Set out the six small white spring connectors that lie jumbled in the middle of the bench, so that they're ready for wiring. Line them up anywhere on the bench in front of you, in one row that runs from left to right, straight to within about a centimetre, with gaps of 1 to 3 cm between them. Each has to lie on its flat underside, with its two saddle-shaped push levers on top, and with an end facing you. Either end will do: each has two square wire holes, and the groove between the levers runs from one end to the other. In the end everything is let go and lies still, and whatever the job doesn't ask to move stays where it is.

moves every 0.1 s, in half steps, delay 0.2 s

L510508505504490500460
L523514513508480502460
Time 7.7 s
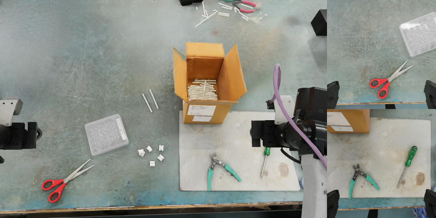C560 R578655320501589545600499500089 L402657319499590544600501501081

L557532513512474501464
L579540511516470501485
L599550508520470499492
L603552512520468497500
L607554514520470495500
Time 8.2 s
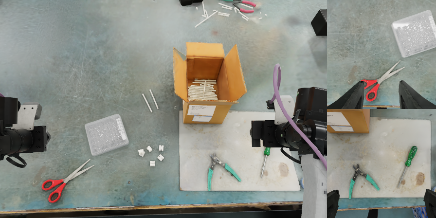C560 R578655320501589545600499500089 L417666318496589545600502505036

L607556518520470495500
L609560516520470495500
L613566515518472495500
L613568513516472495500
L613566513516472495500
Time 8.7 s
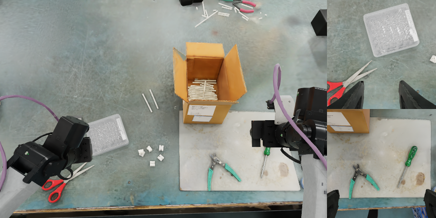C560 R578655320501589545600499500089 L443680316495587548600500510036

L613568511514474497500
L611570507514476499500
L605564508514480499500
L603552512516482497500
L585542517516486495500
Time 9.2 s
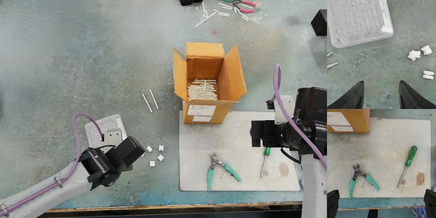C560 R578655320501589545600499500089 L467699314489587548599503516036

L571542516514490495500
L537540512510492499500
L514536507506496504500
L502518508506496504500
L496510506506498504500
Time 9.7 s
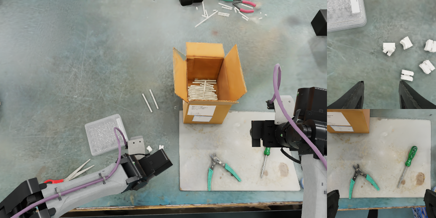C560 R578655320501589545600499500089 L480709315489586551598500520036

L492508502504498506500
L490508501502498508500
L488508499502498508500
L488508499502498508500
L488508499502498508500
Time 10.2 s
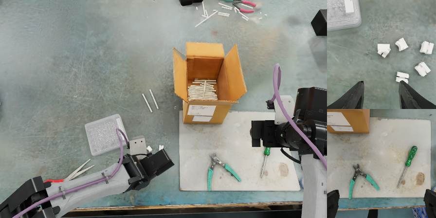C560 R578655320501589545600499500089 L481709316490585552598499520036

L490506499500500506500
L494504498
L496502498
hold
hold
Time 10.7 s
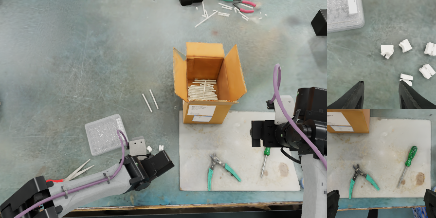C560 R578655320501589545600499500089 L480710316488584553598501521036

L501486522516500503500
L507470544534498504500
L514472567554498503500
L521478583566500504500
L517504575560500504500
L514518565552500505500
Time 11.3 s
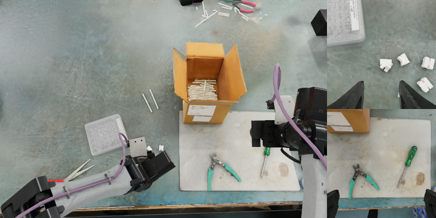C560 R578655320501589545600499500089 L480709324484570569598502522036

L508530540532500502500
L503536522516500501500
L507518514508500498500
L509502512506500496500
L509492512506500496500
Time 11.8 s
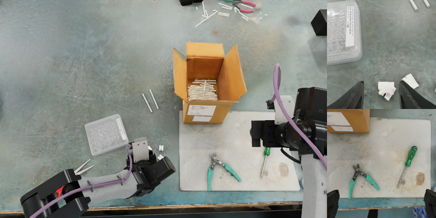C560 R578655320501589545600499500089 L479718328480560578598505522036

L509490512506500496500
L507492510506500496500
L507492510504500496500
L506494508
L504496504
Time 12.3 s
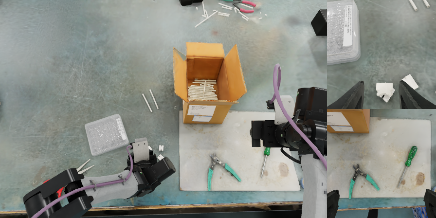C560 R578655320501589545600499500089 L479717328481558579598503522036

L504496502
L502496502
hold
hold
hold
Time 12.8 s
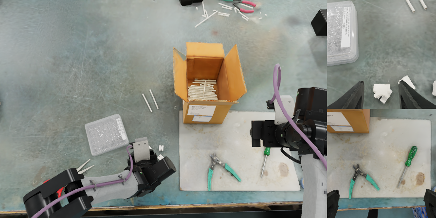C560 R578655320501589545600499500089 L480717329481558579598503521036

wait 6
L504506504502504498500
L508512508504506496500
L504522506502506498500
L494532500
L488536495
L486538493494500504500
L486530495494500504500
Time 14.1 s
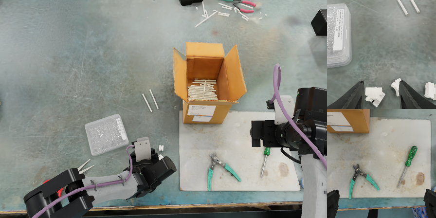C560 R578655320501589545600499500089 L481718330484556581598500519036

L488526497494498504500
L490522497
L490522497
L490518497
L490516497
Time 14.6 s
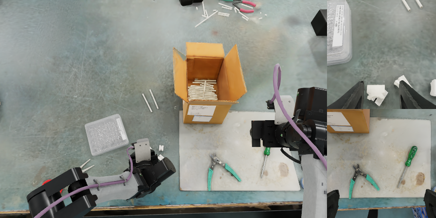C560 R578655320501589545600499500089 L481719329484557581598501519036

L492514496
L492512496
L494510496
L496508496
L498506496
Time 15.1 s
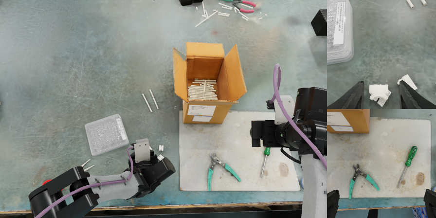C560 R578655320501589545600499500089 L480721330483557580598502520036

L498506496
L498504496
hold
hold
hold
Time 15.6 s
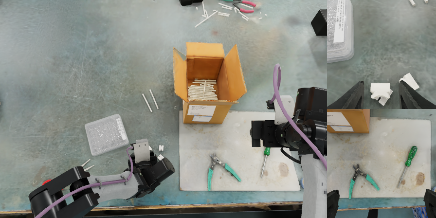C560 R578655320501589545600499500089 L480721329483558579598503520036

hold
L500500500502502500474
L500500500502502500474
L502498502502502500486
L504498502500502500493
L504498502500502500493
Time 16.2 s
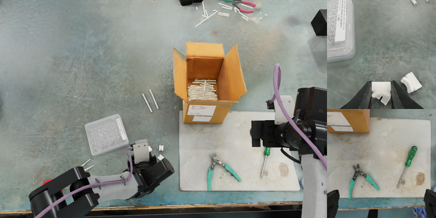C560 R578655320501589545600499500089 L479722329483558580598502520018

L504498502500502500493
L504470502
L504444502
L519442483480526499490
L540440468462550500490
L551452455448572499490
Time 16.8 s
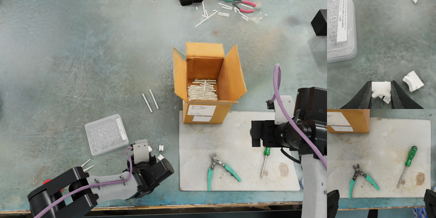C560 R578655320501589545600499500089 L479720328483560578598506517018

L547474443440582504490
L540490437438586510490
L536494432439588514490
L538484436441588518490
L538472440443586517490
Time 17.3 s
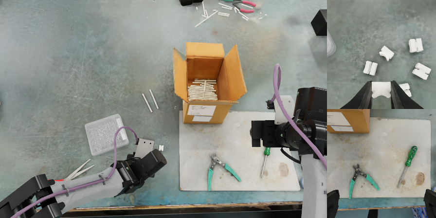C560 R578655320501589545600499500089 L485717319510584553596507471018

L537472442447586523490
L526486438448584531490
L514500435448584543490
L508498437451584547490
L508492439457584551490
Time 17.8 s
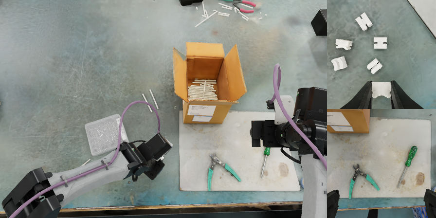C560 R578655320501589545600499500089 L494713312514597519569504427018

L506488440461584552490
L512492439469582554490
L513496443475580556490
L519508455485568547490
L522518467490558541490
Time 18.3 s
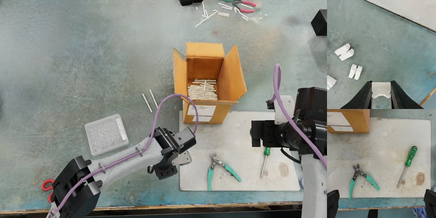C560 R578655320501589545600499500089 L503715306491600500525502403018

L510532473494536528490
L501540480495520518490
L487534485497508512490
L489526491498504508490
L494524494
